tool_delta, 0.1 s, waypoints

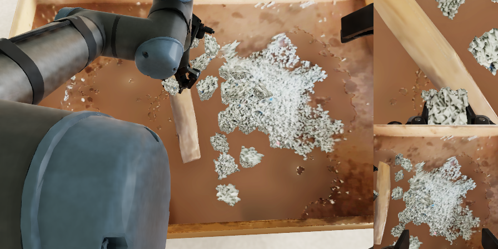R 292 334 333, -3 87 49, 100 -1 8, 87. L -13 672 466, 0 100 0, 91 0 -42, 44. Camera 767, 3 89 46, 100 -3 0

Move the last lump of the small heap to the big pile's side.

R500500500500500500501 L461606500500500502460
